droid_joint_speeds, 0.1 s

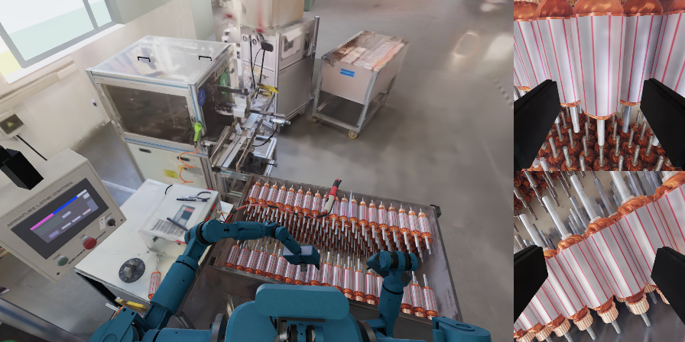R joints 122 -103 86 115 -15 -131 -141, 385 -415 72, 27 1 -96, -65 -74 -19, 72. L joints 1 106 45 -54 29 -32 -26, 431 -144 25, -4 -50 -86, 20 84 -50, 57. Camera -116 59 1202, 70 5 -71, 5 -100 -2

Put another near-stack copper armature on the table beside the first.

[0.00, 0.00, 0.00, 0.00, 0.00, 0.00, 0.00, 0.00, 0.15, 0.11, 0.04, 0.25, -0.04, -0.05, 0.08, 0.23]
